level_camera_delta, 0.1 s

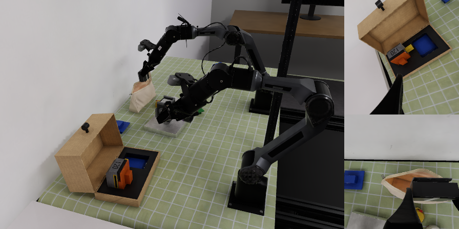R -125 568 1330, -56 82 9, 26 7 96, 60. L -8 491 795, -67 70 25, 62 34 71, 81. Camera 745, 0 52 86, 100 0 0

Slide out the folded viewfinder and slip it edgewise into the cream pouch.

R492494503490510504459 L500500500500500500501
